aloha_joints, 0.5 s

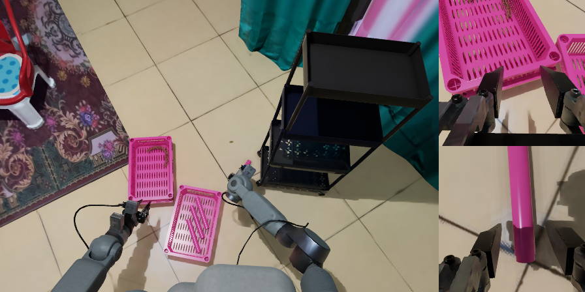R joints -28 85 -31 47 101 -5 49, 567 -34 18, 39 -1 -92, -51 -84 -21, 45. L joints 94 -35 -21 -100 -53 8 -1, 397 344 169, 73 -22 -65, -20 -97 10, 37. Camera 68 50 1516, 41 1 -91, 6 -100 2
[1.648, -0.602, -0.369, -1.753, -0.918, 0.134, -0.015, 0.36, -0.489, 1.488, -0.535, 0.822, 1.758, -0.079, 0.848, 0.45]

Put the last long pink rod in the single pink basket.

[1.648, -0.602, -0.369, -1.753, -0.918, 0.134, -0.015, 0.38, -0.474, 1.485, -0.576, 0.819, 1.791, -0.065, 0.845, 0.46]
